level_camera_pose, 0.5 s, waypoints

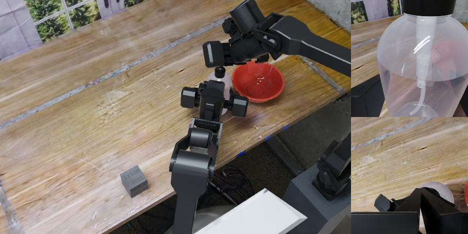R 118 802 763, -46 77 43, 87 31 38, 0. L 119 930 767, 22 26 94, 97 -1 -23, 60. Camera 1021, 0 81 58, 100 1 0
R530700441454577543587531538000 L530733442522526594597499477060

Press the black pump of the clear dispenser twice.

R530704441453576544587532538000 L530733442522525594597499477020
